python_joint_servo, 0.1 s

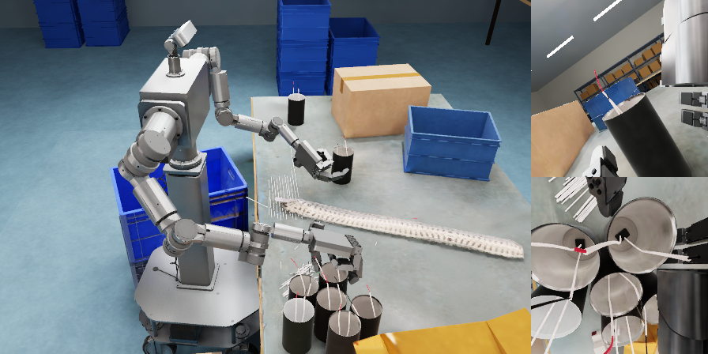R joints 138 -59 24 50 -58 -13 -77, 595 -460 165, -12 -26 -96, -82 57 -6, 65, tips -104 -30 155, -147 -114 143, -125 -135 148, -52 -80 42, -34 -101 42. L joints -98 -101 -109 67 -55 -49 16, 598 298 139, 74 66 9, 64 -74 18, 121, tips -106 25 157, -172 156 140, -148 177 141, -46 83 41, -29 104 40. Camera 503 -1621 1325, -9 82 -56, 99 11 0
right.servo_j([2.416, -1.022, 0.416, 0.873, -1.014, -0.227, -1.352])
right.gripper.move(0.065)
right.move_thumb(-0.104, -0.030, 0.155)
right.move_index(-0.147, -0.114, 0.143)
right.move_middle(-0.125, -0.135, 0.148)
right.move_ring(-0.052, -0.080, 0.042)
right.move_little(-0.034, -0.101, 0.042)
left.servo_j([-1.702, -1.757, -1.903, 1.170, -0.967, -0.858, 0.287])
left.gripper.move(0.121)
left.move_thumb(-0.106, 0.025, 0.157)
left.move_index(-0.172, 0.156, 0.140)
left.move_middle(-0.148, 0.177, 0.141)
left.move_ring(-0.046, 0.083, 0.041)
left.move_little(-0.029, 0.104, 0.040)

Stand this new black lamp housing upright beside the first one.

right.servo_j([2.424, -1.014, 0.403, 0.883, -0.991, -0.232, -1.363])
right.gripper.move(0.055)
right.move_thumb(-0.103, -0.029, 0.156)
right.move_index(-0.147, -0.114, 0.144)
right.move_middle(-0.125, -0.135, 0.149)
right.move_little(-0.035, -0.101, 0.042)
left.servo_j([-1.697, -1.766, -1.899, 1.173, -0.962, -0.847, 0.286])
left.gripper.move(0.120)
left.move_ring(-0.047, 0.083, 0.040)
left.move_little(-0.029, 0.104, 0.039)
